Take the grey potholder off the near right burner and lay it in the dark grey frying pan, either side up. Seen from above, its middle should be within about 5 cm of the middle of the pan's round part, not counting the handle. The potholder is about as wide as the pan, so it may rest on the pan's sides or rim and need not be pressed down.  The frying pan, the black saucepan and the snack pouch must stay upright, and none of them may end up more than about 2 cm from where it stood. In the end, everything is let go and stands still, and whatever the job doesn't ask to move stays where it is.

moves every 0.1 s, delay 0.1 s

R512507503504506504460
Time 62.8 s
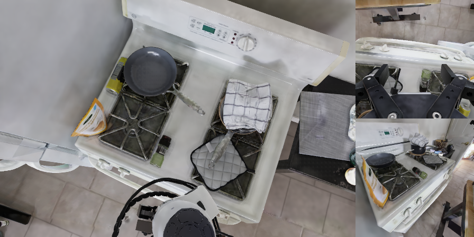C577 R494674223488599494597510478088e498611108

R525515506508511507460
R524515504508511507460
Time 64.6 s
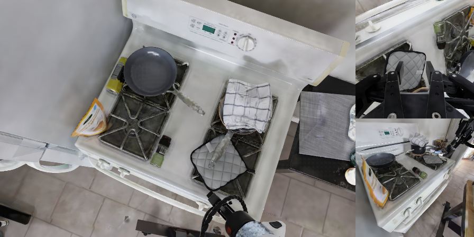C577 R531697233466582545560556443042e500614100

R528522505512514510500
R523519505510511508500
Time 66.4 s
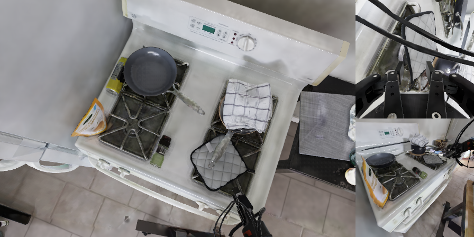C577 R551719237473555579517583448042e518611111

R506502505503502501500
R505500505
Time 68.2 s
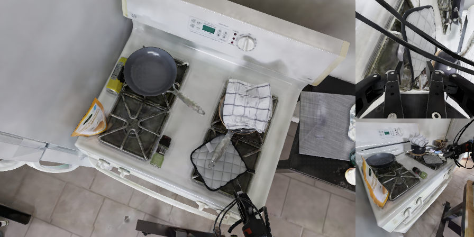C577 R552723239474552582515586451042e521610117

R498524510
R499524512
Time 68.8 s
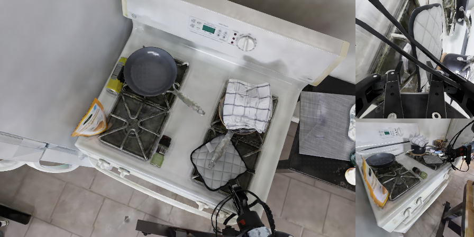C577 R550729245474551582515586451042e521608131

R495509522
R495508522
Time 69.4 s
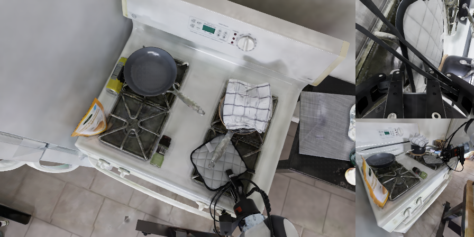C577 R548730253474551582516586451024e518608141

R497506497498500500474
R498508494497500500476
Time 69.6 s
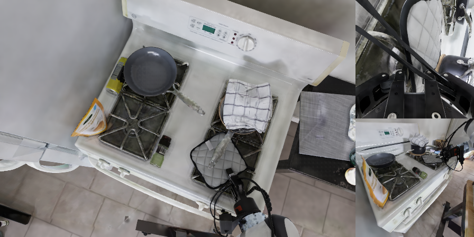C577 R548730254474551582516586452023e518608141

R498508494497500499477
R498508494497500499478
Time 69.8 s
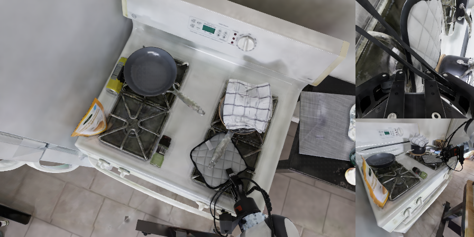C577 R548730254474551582516586452022e518608141

R498508494497500499490
R498508494497500500490
R498508494497500500490
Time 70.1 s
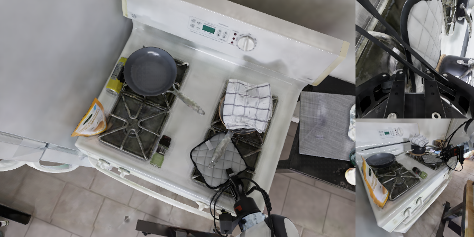C577 R548730254474551582516586452022e518608141

R498508494497500500490
R504487487497500500490
R509466479497500500490
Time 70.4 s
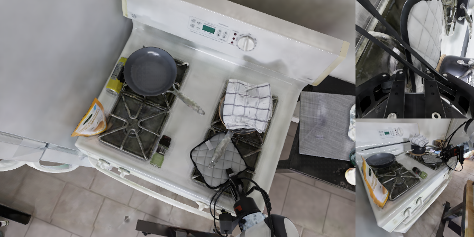C577 R549729253474552581517585450022e519608139

R516447469
R522432463
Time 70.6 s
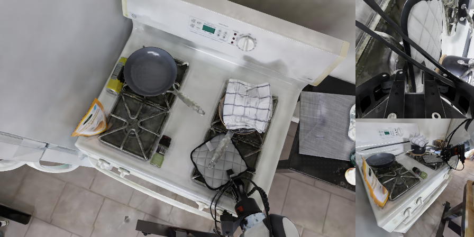C577 R551724250474556579518583447019e520608131

R526425457503502501479
R526426453504502502483
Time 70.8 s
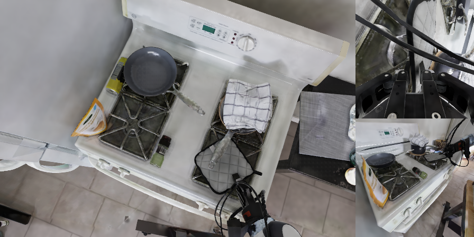C577 R555716247474556579518583447012e519609121

R522428452504501501488
R519431454503500502493
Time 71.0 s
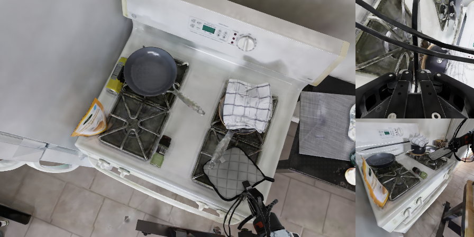C577 R561707240476556579518583447006e516611110

R509425467503499503494
R502419479503499503495
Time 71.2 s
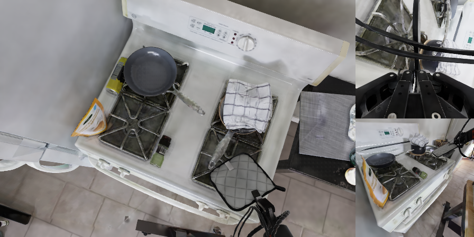C577 R564696234476555580517584448004e509614100

R493415495502499502495
R487414505501499502495
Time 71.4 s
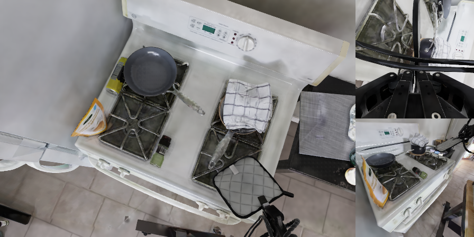C577 R564687234476554581517584449004e506615097

R487437505
R491461500
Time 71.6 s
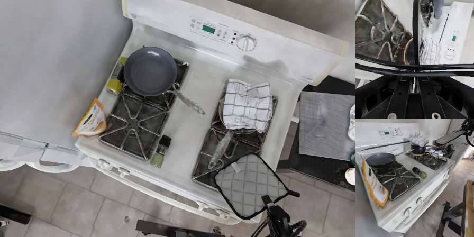C577 R562676236476553581517585450004e503616096

R496481494
R499490491
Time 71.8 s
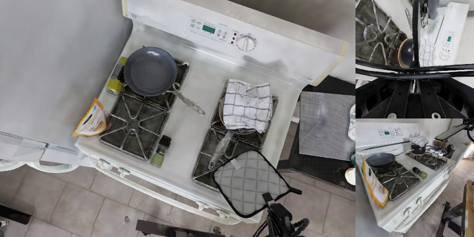C577 R561674237476554581517584449004e502616095

R499490491
R499490493
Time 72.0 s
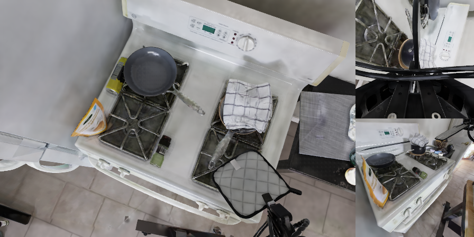C577 R561674236475554580517584449004e502616095

R499491495
R499494497
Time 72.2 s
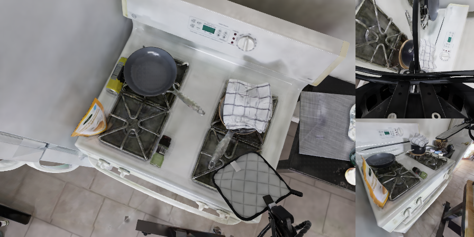C577 R561672235475554580516584449004e501617094

R499498499
hold
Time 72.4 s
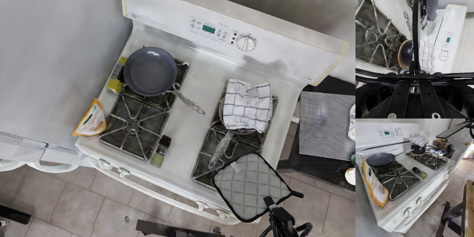C577 R561671235475553581516585449004e501617093

hold
R500502501
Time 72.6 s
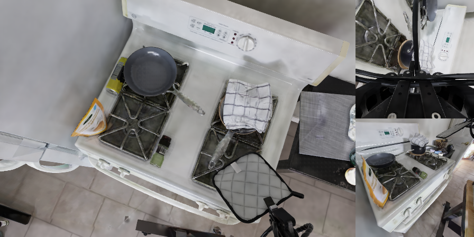C577 R561671234475553581516585449004e501617093

R500502501
R491500513
R481499525
R474497537501500500495
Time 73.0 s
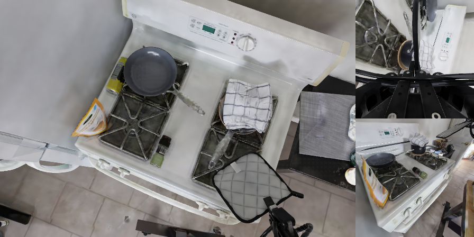C577 R560671236473553580516585449004e502617093

R480498533
R480500536502502500495
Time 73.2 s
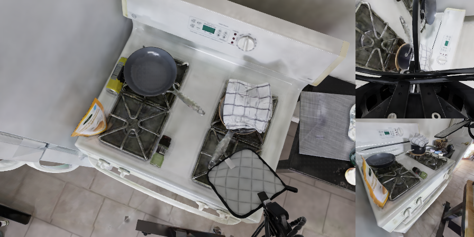C577 R555670240472553580517585450004e503617094

R480501538503502500495
R477500543504502500495
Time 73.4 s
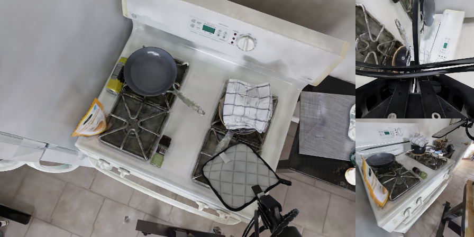C577 R551670246472552581517585450004e505616096

R474502546504502499495
R474503548504502498495
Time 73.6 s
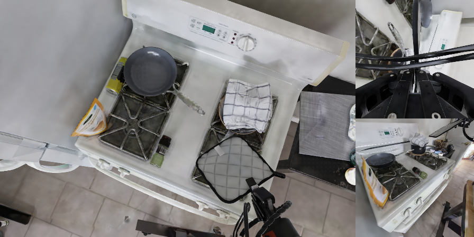C577 R547670250472551581516586451004e507615098

R475504548504502498495
R485504537503502498495
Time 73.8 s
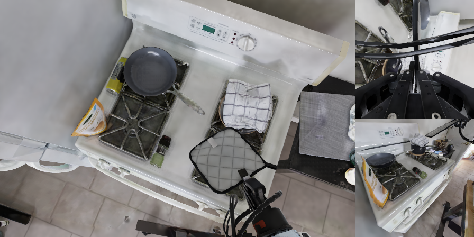C577 R541670257472550582516587453004e510613102

R485505537503501498495
R484506538503501498495
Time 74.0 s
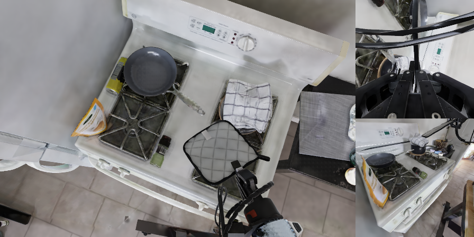C577 R539671260471549582516587453004e511613104

R480506543504502497495
R485506535503502497495
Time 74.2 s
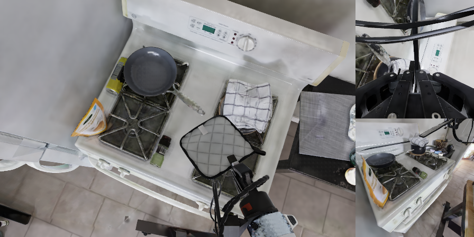C577 R536671264471547583516588455004e512611108

R484508537502502497495
R483509539502502497495
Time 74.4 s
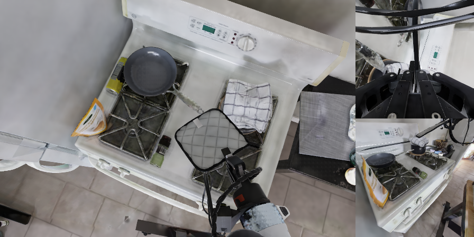C577 R533672269471547583516588456004e514610112

R479510543503502497495
R484510535502502497495
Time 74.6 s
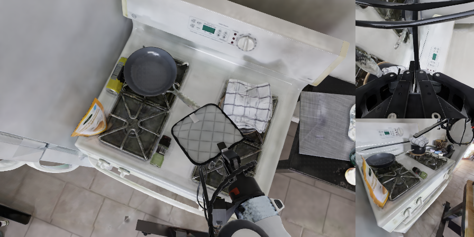C577 R529672273470545584516589458004e514609116

R483511537502502497495
R483511539502502497495
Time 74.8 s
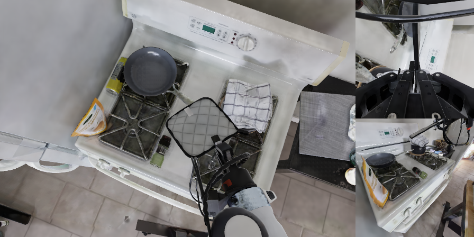C577 R526673278470545584516589458004e514608121

R479511543503502497495
R485511534502503497495
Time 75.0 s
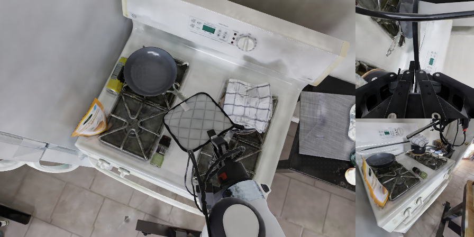C577 R523673282469543585516590460004e514608125

R483513536501503496495
R481514538502503496495
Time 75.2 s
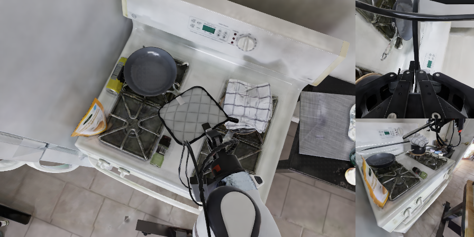C577 R520674287470542585516591461004e513607130

R477514542502502496495
R483513533501503497495
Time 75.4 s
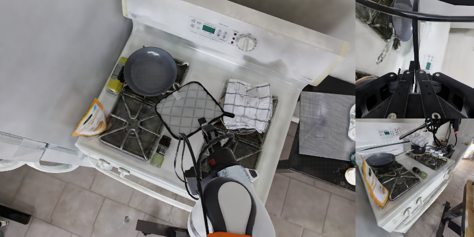C577 R516675292469540586516591463004e511607135

R482515535501503497496
R480515537501503497496
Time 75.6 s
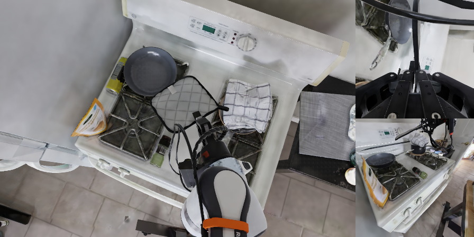C577 R513676296469540586516592463004e510607140

R476516541502503497496
R482515533501502496496
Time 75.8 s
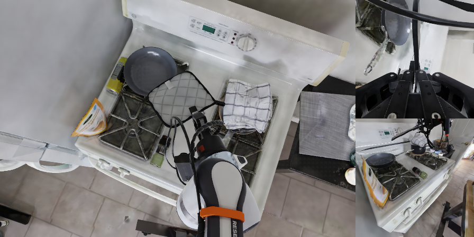C577 R510676300469538587516592465004e508607144

R481518535501502496496
R480520537501503497496
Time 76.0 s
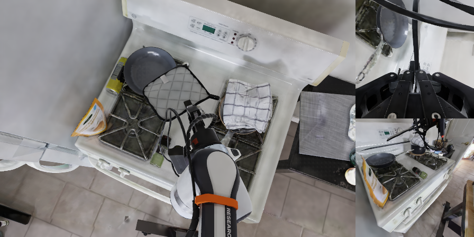C577 R506677306469538587517593466004e506608150

R475521540501503497496
R472524543501502497496
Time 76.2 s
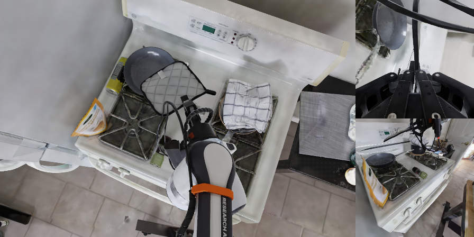C577 R502678311469536588517593468004e504609155

R471527544501502497496
R471529545502502497496
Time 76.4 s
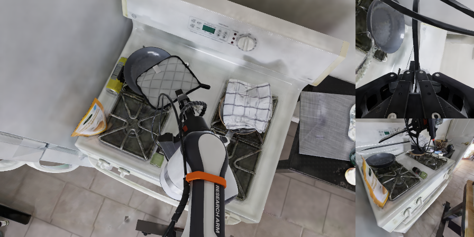C577 R499680315469536588517593468004e502610159

R480525534501502497496
R480527533501502497496
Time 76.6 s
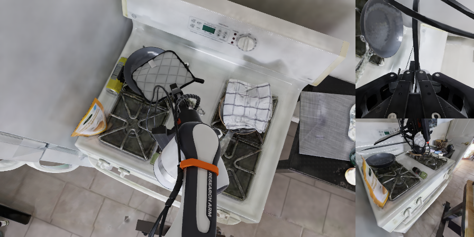C577 R495683320469535589518594470004e500612164

R479528534501502498496
R475531537502502498496
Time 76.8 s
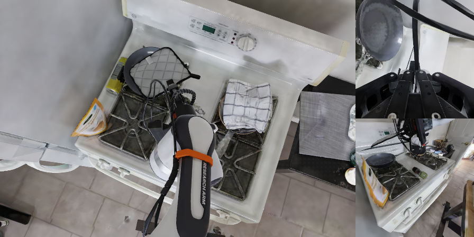C577 R493684324470534589518594470004e498614169

R480527529
R479532529
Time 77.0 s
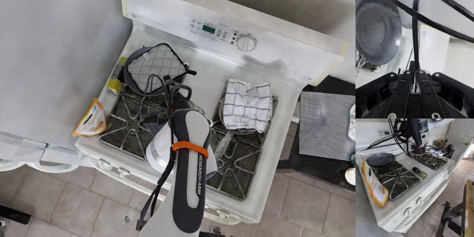C577 R489688329470533589519594472004e496617174

R478535530
R475538533
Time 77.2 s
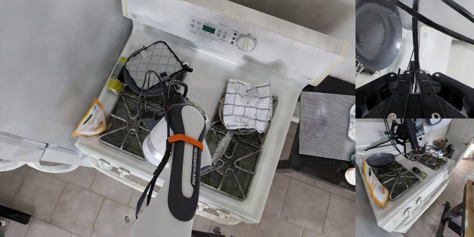C577 R487690332470533590519594472004e494619177

R480533526
R484537522
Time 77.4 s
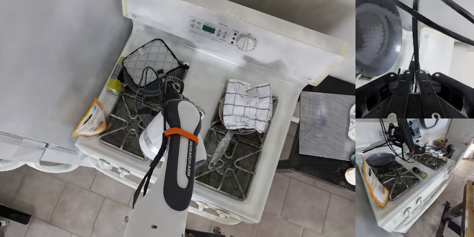C577 R484693336470533590519594472004e492622181

R488540517
R491539513
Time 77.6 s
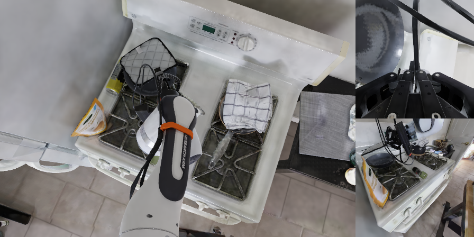C577 R482697339470533590519594472004e491625184

R493538510
R495532506
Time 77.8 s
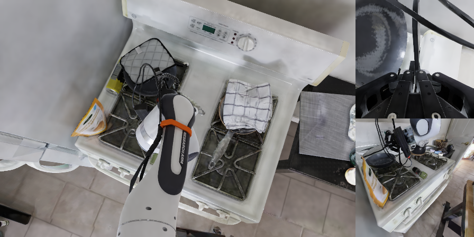C577 R481702340470533589519594472004e490627186

R497527504
R499523502
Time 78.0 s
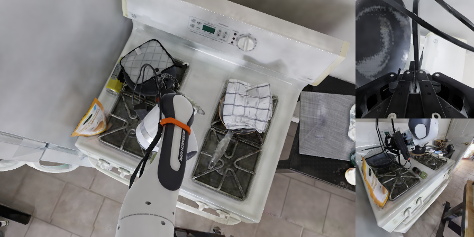C577 R481704341470533589519594472004e489628188

R500521501
R500520500498502498496
